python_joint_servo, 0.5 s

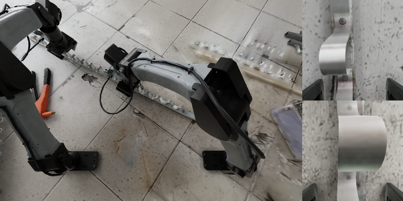R joints 51 135 107 -46 -3 -10, 320 99 14, 14 25 -96, 88 -48 0, 69. L joints 8 138 116 -58 -14 -52, 500 417 27, 14 27 -95, 87 -49 -1, 65. Camera 79 -11 547, 30 1 -95, 0 -100 -1
right.servo_j([0.893, 2.355, 1.872, -0.805, -0.050, -0.175])
right.gripper.move(0.069)
left.servo_j([0.134, 2.407, 2.029, -1.009, -0.250, -0.901])
left.gripper.move(0.065)

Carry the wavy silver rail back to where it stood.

right.servo_j([0.891, 2.319, 2.082, -1.037, -0.054, -0.166])
right.gripper.move(0.098)
left.servo_j([0.133, 2.414, 2.263, -1.222, -0.246, -0.891])
left.gripper.move(0.098)
